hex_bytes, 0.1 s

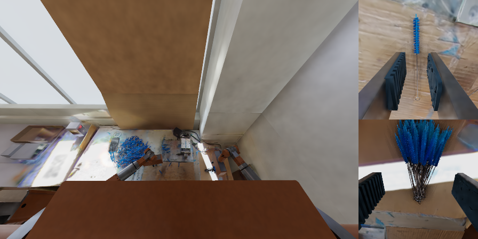R 294 908 262, 0 100 0, 10 0 -100, 70. L -224 948 294, 0 100 0, 98 0 17, 21. Base. Camera 985, 0 75 66, 100 1 0

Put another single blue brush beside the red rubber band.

8008008008008008003488107FF81B800800800C0E800800800
